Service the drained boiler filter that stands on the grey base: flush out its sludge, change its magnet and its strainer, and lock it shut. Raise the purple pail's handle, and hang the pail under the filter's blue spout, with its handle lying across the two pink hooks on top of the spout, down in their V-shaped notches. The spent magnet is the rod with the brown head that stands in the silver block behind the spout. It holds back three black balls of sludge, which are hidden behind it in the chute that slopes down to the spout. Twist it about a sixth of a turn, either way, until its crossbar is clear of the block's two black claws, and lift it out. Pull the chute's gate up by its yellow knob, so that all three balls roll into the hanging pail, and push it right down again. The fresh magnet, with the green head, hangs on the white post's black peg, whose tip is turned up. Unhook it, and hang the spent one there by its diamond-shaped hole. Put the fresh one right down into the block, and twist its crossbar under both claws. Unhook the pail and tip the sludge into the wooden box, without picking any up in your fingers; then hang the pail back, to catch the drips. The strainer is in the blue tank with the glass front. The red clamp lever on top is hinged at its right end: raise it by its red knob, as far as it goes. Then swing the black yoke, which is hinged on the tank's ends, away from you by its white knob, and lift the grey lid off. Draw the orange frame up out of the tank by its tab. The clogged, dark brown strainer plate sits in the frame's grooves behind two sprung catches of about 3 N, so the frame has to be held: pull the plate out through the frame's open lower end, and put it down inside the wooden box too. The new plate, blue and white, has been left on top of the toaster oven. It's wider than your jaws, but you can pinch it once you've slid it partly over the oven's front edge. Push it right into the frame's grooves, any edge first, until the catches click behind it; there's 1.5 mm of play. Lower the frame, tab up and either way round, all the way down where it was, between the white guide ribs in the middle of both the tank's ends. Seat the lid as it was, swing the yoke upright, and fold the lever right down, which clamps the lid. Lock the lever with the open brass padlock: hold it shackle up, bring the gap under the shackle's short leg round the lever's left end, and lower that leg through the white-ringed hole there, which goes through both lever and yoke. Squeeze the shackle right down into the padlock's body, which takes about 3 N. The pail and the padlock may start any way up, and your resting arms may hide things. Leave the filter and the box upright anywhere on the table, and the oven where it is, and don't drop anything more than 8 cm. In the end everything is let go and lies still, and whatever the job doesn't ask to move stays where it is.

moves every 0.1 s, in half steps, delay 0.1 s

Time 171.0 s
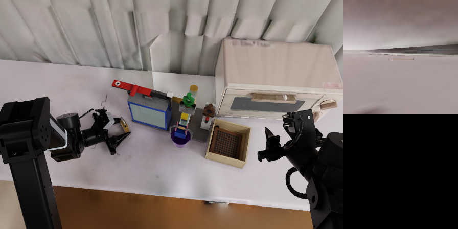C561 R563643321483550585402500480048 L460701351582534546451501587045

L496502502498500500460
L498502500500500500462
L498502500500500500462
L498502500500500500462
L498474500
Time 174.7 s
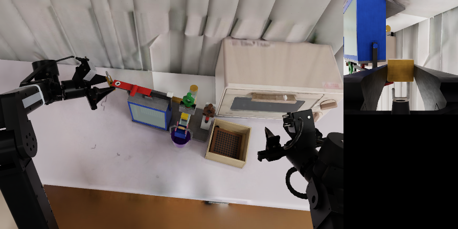C561 R563643321483550585402500480048 L452667372585534540457501590040

L510502497
L510502497
L510504497
L508504500
L508504500
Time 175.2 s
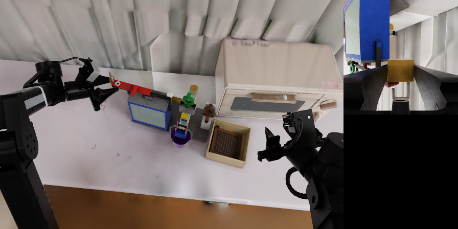C561 R563643321483550585402500480048 L455667371585533540457501590040

L508504500
L508504498
L506504498
L506504500
L506504500
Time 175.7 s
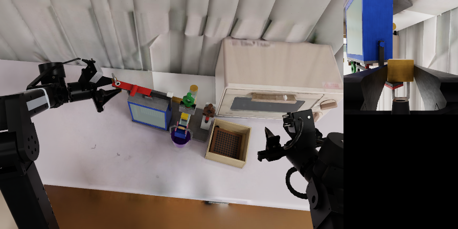C561 R563643321483550585402500480048 L457667370585533540457501590040

L506504500
L502504502
L498504502
L498504502
L498506502
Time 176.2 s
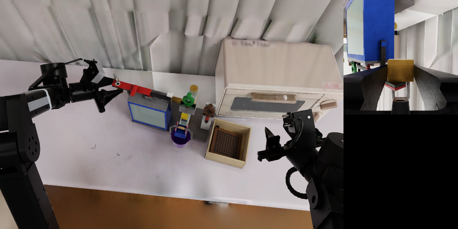C561 R563643321483550585402500480048 L458667370585533540457501590040

L498506502
hold
hold
hold
hold
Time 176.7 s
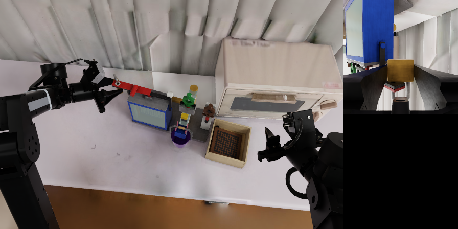C561 R563643321483550585402500480048 L458667370585534541456501590040

L500506500
L498512498500498502490
L498522498
L498530498
L500522500
L500514500
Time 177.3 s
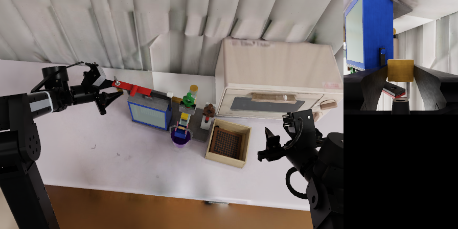C561 R563643321483550585402500480048 L458670370584535542456500590040

L500504500
L500504498
L500504498
L500504498
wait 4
L500500500500500500524
L500500500500502500524
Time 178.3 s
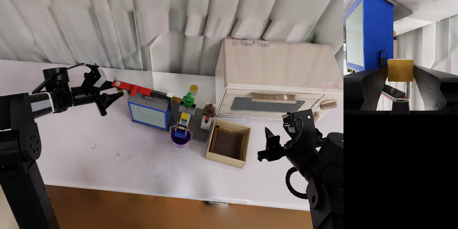C561 R563643321483550585402500480048 L458671370584535542455500590041

L500500500500500500522
L500502500500500500505
hold
hold
hold
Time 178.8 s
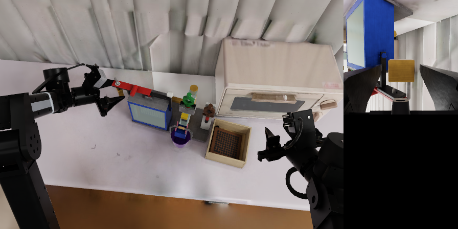C561 R563643321483550585402500480048 L458672370584535541456500590063

L479490491
L459482480
L469482478485490487521
L495486478471480476521
L515488481454472458513
L513482487443464447500
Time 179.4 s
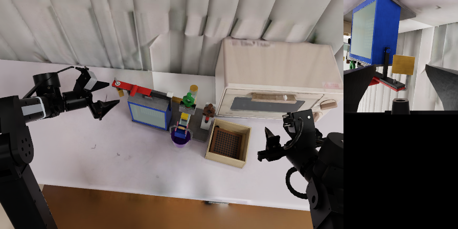C561 R563643321483550585402500480048 L454670365584531545447521582083

L506482494437466439500
L500482500434472436500
L490484505432482434500
L484490505430488432500
L482490507428496434500
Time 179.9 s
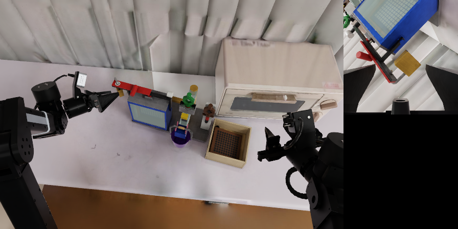C561 R563643321483550585402500480048 L453668364585516550456575549083

L484486509428500436500
L486486509433504444500
L488488507439506449500
L492490504464504470500
L496490500485502487500
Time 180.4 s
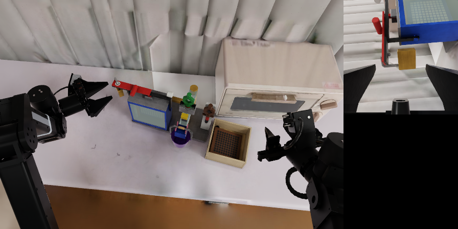C561 R563643321483550585402500480048 L450667366590501544499600500083

L498492502
hold
hold
hold
hold
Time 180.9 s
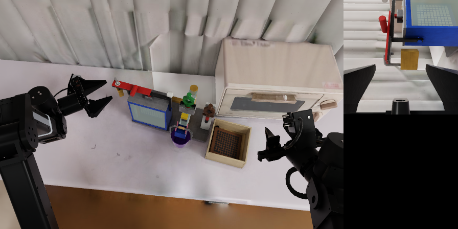C561 R563643321483550585402500480048 L450666366590500543501600499083

L517500509
L533500516500496500500
L545500520
L545502520500496500500
L525502515
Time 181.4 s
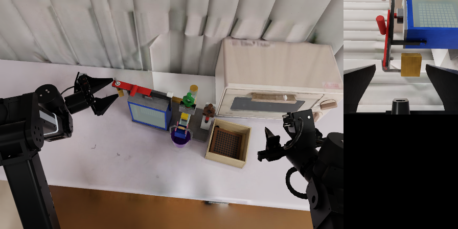C561 R563643321483550585402500480048 L457666369590500544501600499083

L510502507
L500500504502498500493
L500500502502500500493
L498498502500500500487
L500496502500500500491
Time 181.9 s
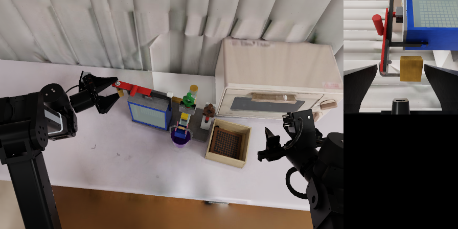C561 R563643321483550585402500480048 L458666370589500545501600500074

L500494500500500500487
L500490498500500500491
L500490498500500500486
L500490498500500500489
L500494498500500500483
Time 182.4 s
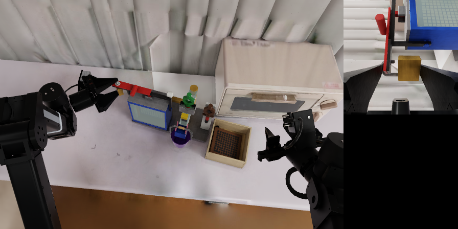C561 R563643321483550585402500480048 L458664370589499546501600500055

L500498498498500500487
L500502498498500500490
L500500498500500500491
L500500498500500500491
hold
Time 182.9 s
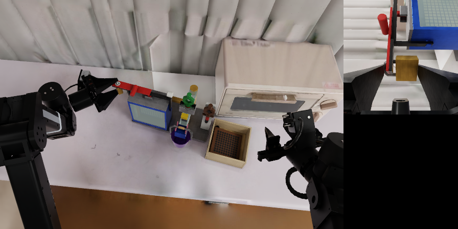C561 R563643321483550585402500480048 L458664370589500546501600500052

hold
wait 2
L500500500500502500519
L500500500500502500519
L500500500500500500514
hold
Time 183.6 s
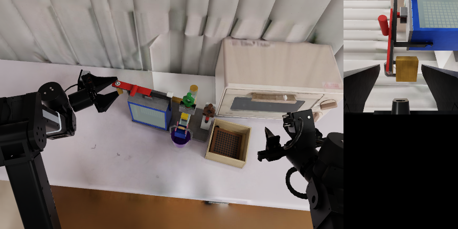C561 R563643321483550585402500480048 L458664369589500545501600499069

hold
hold
hold
L479500491
L457500480
L442494471
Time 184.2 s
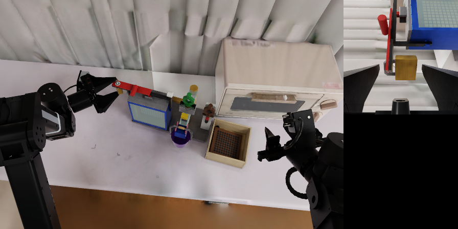C561 R563643321483550585402500480048 L455665369589500546501600499070

L440486469
L442464471
L440450473
L451448481
L463460482
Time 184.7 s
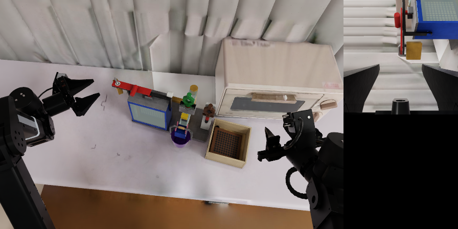C561 R563643321483550585402500480048 L441658363588499547500600501070

L483480489
L494490494
hold
hold
hold
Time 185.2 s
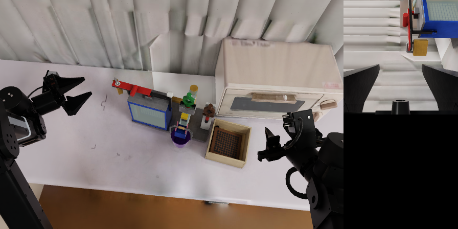C561 R563643321483550585402500480048 L437654361589499546501600500070

hold
hold
hold
hold
hold
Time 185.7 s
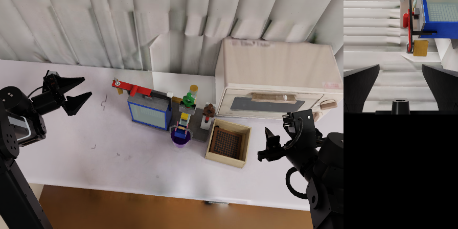C561 R563643321483550585402500480048 L437654361589499546501600499070

hold
hold
hold
hold
hold
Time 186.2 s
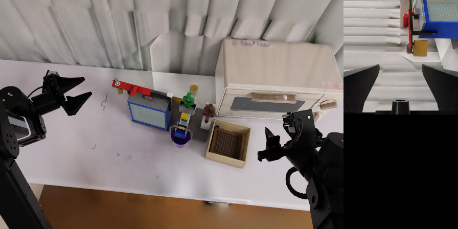C561 R563643321483550585402500480048 L437654361589499546501600499070

done
